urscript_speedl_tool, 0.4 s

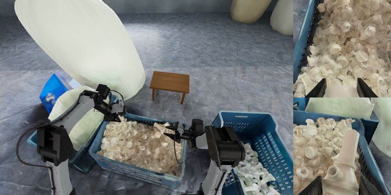R 112 772 419, -92 20 34, 31 -17 94, 40. L -168 695 463, 52 85 5, 2 5 -100, 33. Camera 1156, -1 74 67, 100 1 0

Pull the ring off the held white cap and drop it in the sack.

speedl(in_tool([-0.015, 0.052, -0.123, -0.31, -0.20, 0.29]), a=5) # right
rq_move(255) # right
speedl(in_tool([-0.092, -0.057, -0.050, 0.21, -0.11, -0.18]), a=5) # left
rq_move(255) # left
